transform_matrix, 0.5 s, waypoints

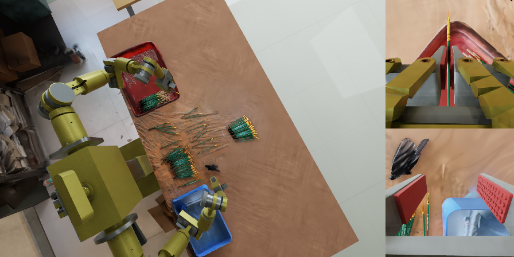R 440 -310 92, 5 1 -100, 0 -100 -1, 61. L 468 327 111, 12 -16 -98, -80 -60 0, 3. Camera 426 -26 1287, 4 7 -100, 89 -46 0
right matrix: 0.999 0.000 0.047 0.440 0.000 -1.000 0.006 -0.310 0.047 -0.006 -0.999 0.092; gripper: 0.061
left matrix: 0.583 -0.803 0.122 0.468 -0.787 -0.595 -0.159 0.327 0.200 -0.003 -0.980 0.111; gripper: 0.003

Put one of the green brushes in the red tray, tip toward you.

right matrix: 1.000 0.003 0.030 0.449 0.002 -1.000 0.010 -0.281 0.030 -0.010 -0.999 0.082; gripper: 0.052
left matrix: 0.379 -0.922 0.079 0.447 -0.903 -0.387 -0.184 0.349 0.200 -0.002 -0.980 0.111; gripper: 0.000
